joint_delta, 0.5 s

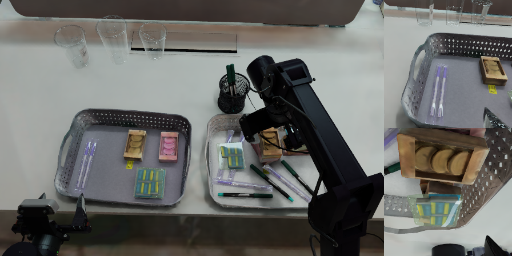R joints 19 127 128 -90 24 -85, 431 -230 153, 12 -37 -92, 97 25 3, 85. L joints 2 3 1 -11 2 -3, 240 304 120, 97 0 -24, 1 -100 6, 88. Camera 16 5 870, 49 0 -87, 3 -100 1

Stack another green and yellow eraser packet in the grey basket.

R455513528488509495501
